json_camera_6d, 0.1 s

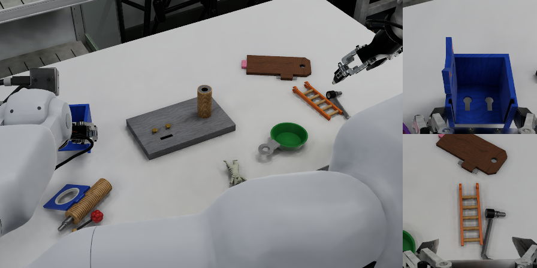R 298 -117 1165, -26 37 89, 85 -35 39, 88. L -251 6 1123, -5 7 100, 100 -5 5, 72. Camera 807, 0 -75 -66
{"right": {"position": [0.298, -0.117, 1.165], "rotation": [-0.452, -0.864, 0.222, 0.854, -0.346, 0.388], "gripper": 0.088}, "left": {"position": [-0.251, 0.006, 1.123], "rotation": [-0.052, -0.996, 0.071, 0.998, -0.049, 0.049], "gripper": 0.072}}

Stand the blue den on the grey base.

{"right": {"position": [0.299, -0.118, 1.166], "rotation": [-0.452, -0.864, 0.222, 0.854, -0.346, 0.389], "gripper": 0.088}, "left": {"position": [-0.251, -0.003, 1.116], "rotation": [-0.049, -0.997, 0.061, 0.998, -0.046, 0.050], "gripper": 0.031}}
